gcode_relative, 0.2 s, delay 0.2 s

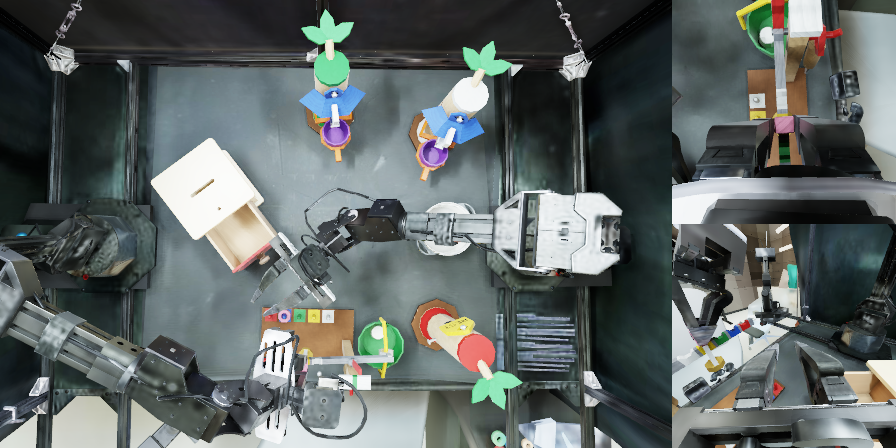R -103 104 191, -64 77 0, 77 64 -1, 24. L -200 31 217, -6 -44 -89, -100 8 2, 13. Camera 2 -3 852, 6 -3 -100, 0 -100 3

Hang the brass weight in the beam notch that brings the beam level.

T1 G91 G1 X0.0 Y0.0 Z0.0 A0.0 B0.0 C0.0 S24.5
T2 G91 G1 X-0.5 Y0.3 Z0.0 A0.0 B0.0 C0.0 S0.0
